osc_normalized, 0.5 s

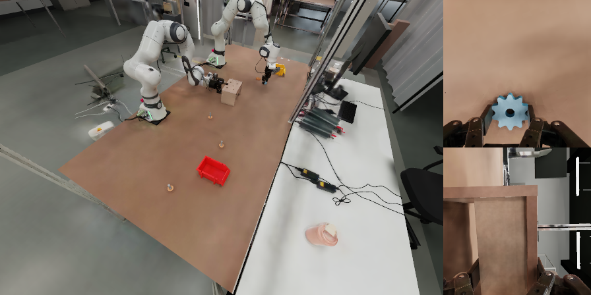R 357 8 93, 99 11 0, 0 1 100, 73. L 596 444 13, 0 0 -100, -30 -95 0, 52. Camera 853 -1147 882, -23 55 -80, 88 46 6

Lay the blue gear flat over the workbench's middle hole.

[-0.092, -0.006, -0.004, -0.003, 0.000, 0.002, -0.99, -0.047, -0.105, 0.235, 0.004, -0.005, -0.039, 0.74]
